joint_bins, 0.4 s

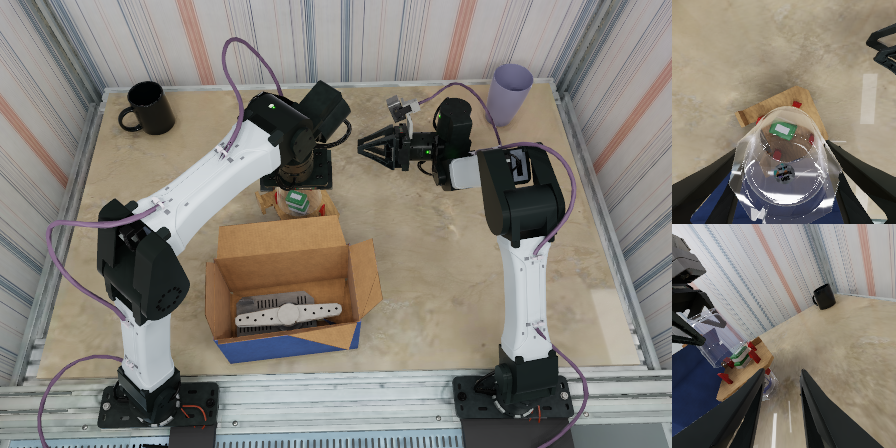R joints 10 135 78 49 -79 23, 465 -64 132, 4 100 -2, 86 -4 -50, 33. L joints -42 110 108 -73 -15 -40, 344 61 198, 36 4 -93, 3 -100 -3, 71. Camera -169 -2 936, 50 0 -87, -2 -100 -1

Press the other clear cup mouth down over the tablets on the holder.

128 128 128 128 128 128 96 128 127 125 130 128 128 141
